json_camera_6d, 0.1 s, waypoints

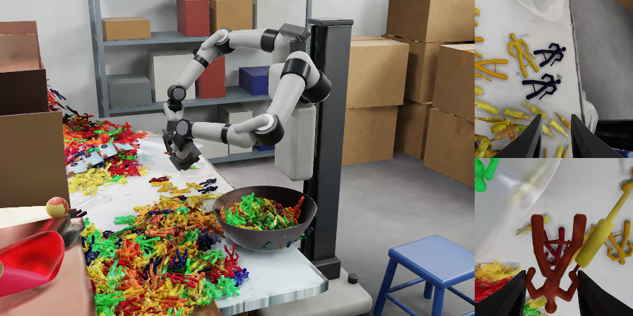R -270 -22 2170, -13 96 24, 38 27 -88, 39. L -165 18 1950, 22 30 93, 78 -62 2, 22. Camera 836, 0 -94 -34
{"right": {"position": [-0.270, -0.022, 2.170], "rotation": [0.915, 0.023, 0.402, 0.381, 0.272, -0.884], "gripper": 0.039}, "left": {"position": [-0.165, 0.018, 1.950], "rotation": [-0.584, -0.721, 0.371, 0.781, -0.624, 0.018], "gripper": 0.022}}

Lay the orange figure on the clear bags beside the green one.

{"right": {"position": [-0.266, -0.033, 2.271], "rotation": [0.921, -0.019, 0.388, 0.375, 0.306, -0.875], "gripper": 0.034}, "left": {"position": [-0.130, 0.026, 1.926], "rotation": [-0.074, -0.789, 0.610, 0.969, -0.202, -0.143], "gripper": 0.023}}
